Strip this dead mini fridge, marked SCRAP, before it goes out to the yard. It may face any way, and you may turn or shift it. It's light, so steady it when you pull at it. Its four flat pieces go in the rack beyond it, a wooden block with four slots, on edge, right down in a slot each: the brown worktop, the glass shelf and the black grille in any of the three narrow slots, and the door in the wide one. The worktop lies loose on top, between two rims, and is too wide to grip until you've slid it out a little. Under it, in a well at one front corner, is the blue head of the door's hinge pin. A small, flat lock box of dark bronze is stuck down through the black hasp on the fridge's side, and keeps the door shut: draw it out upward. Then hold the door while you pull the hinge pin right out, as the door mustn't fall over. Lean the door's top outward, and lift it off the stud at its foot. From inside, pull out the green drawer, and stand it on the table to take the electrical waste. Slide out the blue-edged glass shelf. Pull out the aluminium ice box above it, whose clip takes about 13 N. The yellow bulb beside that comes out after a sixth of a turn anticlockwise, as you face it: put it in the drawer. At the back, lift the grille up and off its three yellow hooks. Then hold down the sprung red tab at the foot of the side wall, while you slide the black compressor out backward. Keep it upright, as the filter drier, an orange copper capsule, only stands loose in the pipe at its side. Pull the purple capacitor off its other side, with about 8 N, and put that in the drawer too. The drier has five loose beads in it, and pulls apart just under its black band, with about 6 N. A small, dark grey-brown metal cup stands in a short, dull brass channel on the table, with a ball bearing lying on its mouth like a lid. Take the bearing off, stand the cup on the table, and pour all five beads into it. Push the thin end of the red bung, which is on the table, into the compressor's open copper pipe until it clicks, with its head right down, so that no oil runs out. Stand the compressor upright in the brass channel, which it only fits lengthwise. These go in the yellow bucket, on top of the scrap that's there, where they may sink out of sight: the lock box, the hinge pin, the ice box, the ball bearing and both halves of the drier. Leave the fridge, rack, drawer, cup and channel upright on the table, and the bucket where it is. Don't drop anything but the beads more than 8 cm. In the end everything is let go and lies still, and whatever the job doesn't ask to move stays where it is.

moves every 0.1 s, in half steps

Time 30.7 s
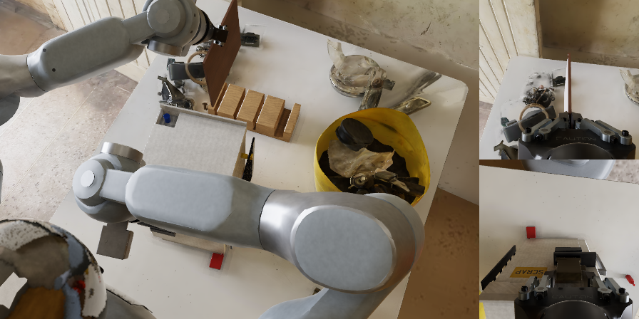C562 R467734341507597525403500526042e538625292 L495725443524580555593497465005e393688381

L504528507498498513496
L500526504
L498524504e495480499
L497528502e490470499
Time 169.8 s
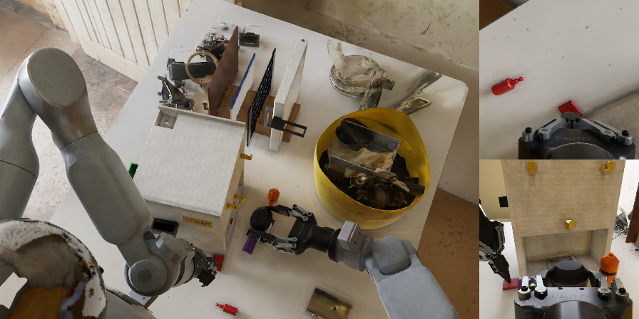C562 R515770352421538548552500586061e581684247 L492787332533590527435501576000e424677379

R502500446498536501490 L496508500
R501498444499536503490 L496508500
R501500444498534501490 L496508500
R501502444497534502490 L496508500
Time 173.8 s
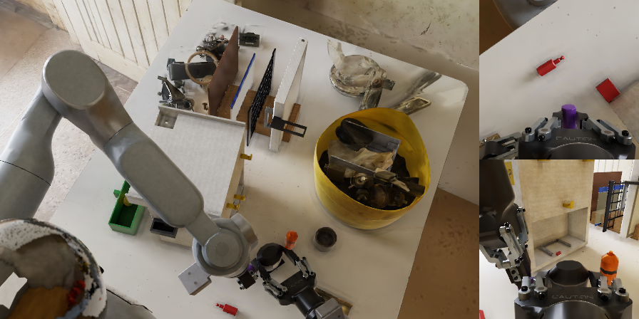C562 R519774335451538579585500552061e575684212 L508780324514598510443500582022e436675375

L499500503500500500480
L491500496
L483500491
L486500492
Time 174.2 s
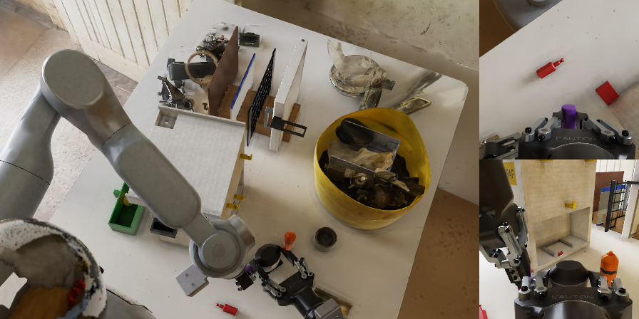C562 R519774335451538578585501553061e575684212 L506780323515598510443500582022e435675375

R505500501 L486500492
R506500503 L485500490
R505500501 L484500488
R505500501 L486500492e493512504
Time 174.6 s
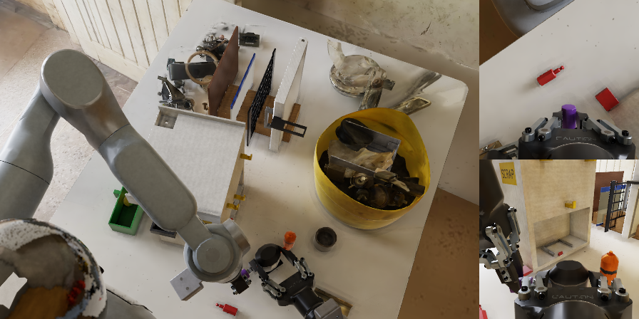C562 R519774335451538578585501553061e575684212 L504780321514598510443500582022e435675375

R505500501 L486500492e493512504
R505500501 L488500491
R505500501 L493498495
R505500501
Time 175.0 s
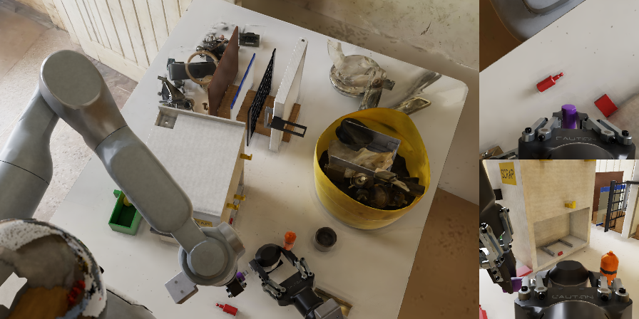C562 R519774335451538578585501553061e575684212 L502780320514599510443500582022e434676376

R505500501
hold
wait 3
R500500500500500500514 L496472498
R500500500500500500514 L491442496500498500490
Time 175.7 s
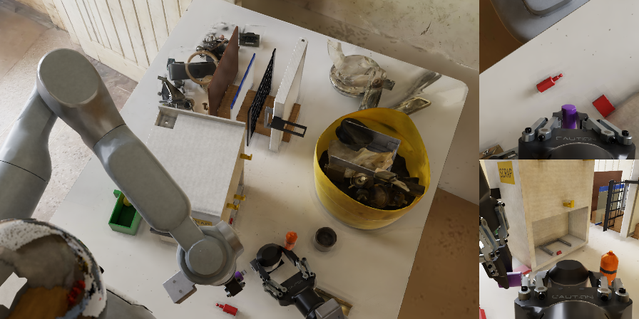C562 R520774335452539579585500552065e575684212 L501777320514599510442500582022e433674376

R500498500500500500512 L494426497499498498490
R495498499 L495452499
R492498498 L472470500495490499490e464466505
R490498499 L443474498487480501490e437466511
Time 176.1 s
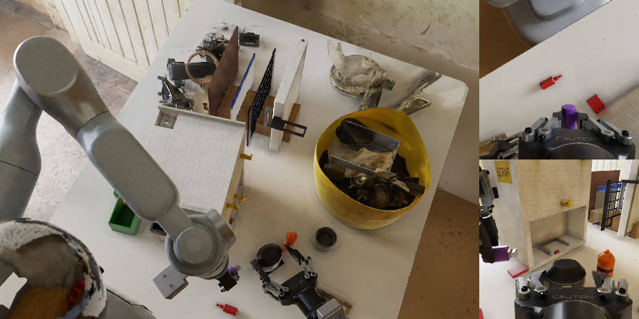C562 R521774335452539579586500552074e574684210 L496767319514599507437503578022e426668377

R490496499 L443474500488480500490
R505484476 L442478499486478499490
R519474452 L435476496484474500490
R518470462 L452482497488480500490e432482502
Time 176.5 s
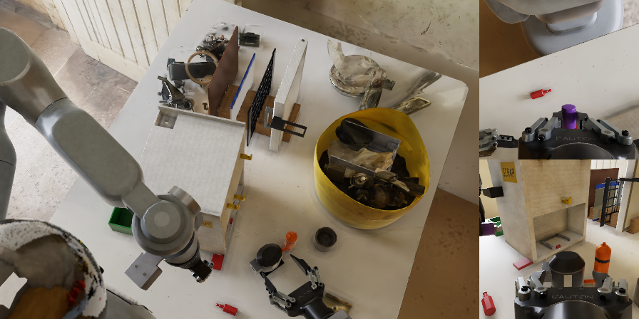C562 R524773328452540578586501552074e571683204 L484762319513599499425511565022e409667379

R526478490512504505500 L452486497486480499490e424484500
R540488502517506509500 L438486501481472499490
R553516509515510510463 L436488502481470499490
R551524521517510509463 L445492501482472501490
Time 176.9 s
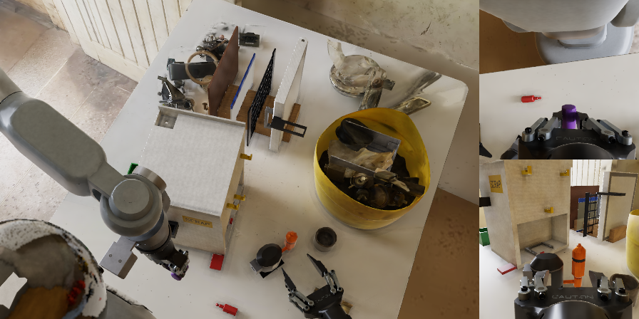C562 R535771330456528585589500546054e571683205 L473760319515598489414518547022e389667378

R532522516511506507474 L463496500487480501490
R508514502503500505492 L463500500486478499490
R492504498 L454500501481472499490
R487496498 L450502505479468500490
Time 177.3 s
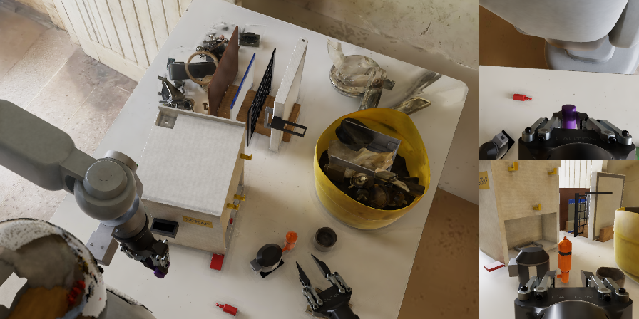C562 R539774332458525587590500544038e574684211 L464759320518596481407523527022e370671374

R486496499 L454504508479468500490
R488496500 L458508510478468501490
R488496500 L461510513477468499490
R486494499 L467510519478466499490
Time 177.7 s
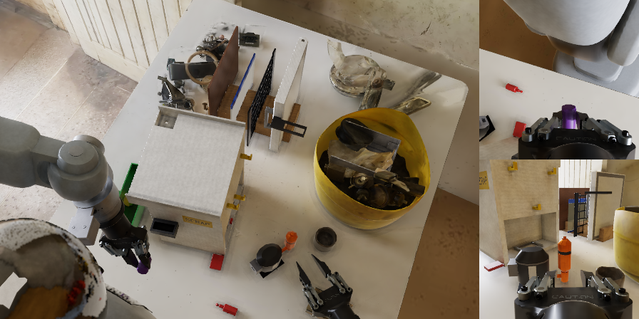C562 R539774332458525587590500544038e574684211 L456761323524593471403525501022e350677363

R486494499 L469510522479466500490
R486494499 L471512526479468500490
R486494499 L473512529478466499490
R486494499 L478512533478466499490
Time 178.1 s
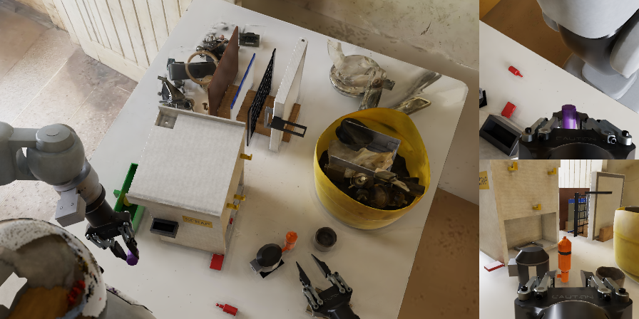C562 R539774332457525587590500544038e574684211 L450763328532587464406524474022e337682350

R486494499 L481512539479466500490
R488496500 L482512545479466500490
R493498500 L483512547479466500490
R496500500 L484512553479466500490
